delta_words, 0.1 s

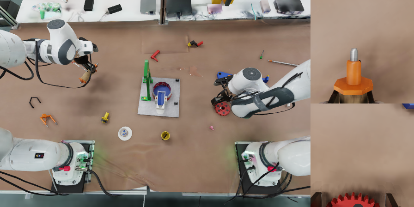R 386 922 321, -1 100 -1, 96 1 27, 84. L -426 826 510, -1 100 0, 84 1 -54, 36. Camera 930, -3 94 33, 100 3 0

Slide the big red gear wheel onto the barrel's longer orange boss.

R left 1 near 1 tipaway 0 close 3 L right 0 close 36
